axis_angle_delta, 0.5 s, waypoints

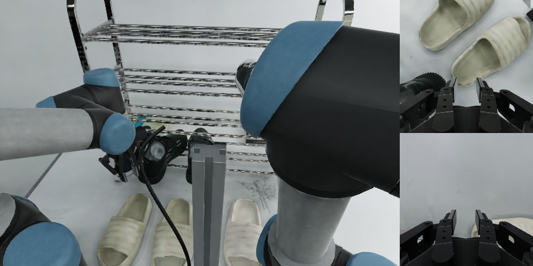R 348 -376 184, -1 1 -100, -100 2 1, 30. L 298 243 162, -8 -11 -99, -74 67 -2, 30. Camera -244 -20 693, 82 9 -57, 10 -99 0

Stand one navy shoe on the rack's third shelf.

right position: 0.0 0.0 0.0; rotation: -0.69 -0.39 0.61 0.1
left position: 5.0 4.3 1.6; rotation: 0.13 -0.21 0.97 34.4; gripper: 3.0
